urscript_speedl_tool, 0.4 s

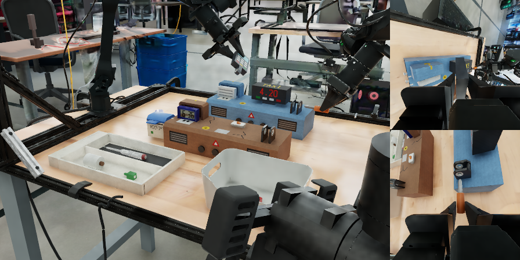R 355 326 943, -54 84 7, 52 26 82, 14. L 139 228 1163, 62 71 -33, 63 -70 -32, 18. Camera 426, 0 38 92, 100 1 0

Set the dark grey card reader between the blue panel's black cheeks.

speedl(in_tool([0.000, 0.000, 0.000, 0.00, 0.00, 0.00]), a=5) # right
rq_move(255) # right
speedl(in_tool([0.016, 0.206, 0.213, -0.79, -0.16, 1.15]), a=5) # left
rq_move(255) # left
